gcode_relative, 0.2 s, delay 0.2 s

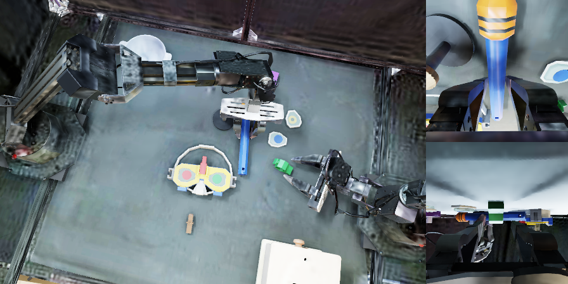R 59 -186 38, 24 87 -42, -96 27 0, 41. L 129 -54 24, -28 -2 -96, 12 -99 -2, 21. Camera -101 -10 727, 26 5 -96, 21 -98 1

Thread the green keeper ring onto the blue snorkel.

T1 G91 G1 X-0.2 Y0.2 Z-7.4 A0.0 B0.0 C0.0 S41.6
T2 G91 G1 X0.0 Y0.0 Z0.0 A0.0 B0.0 C0.0 S0.0
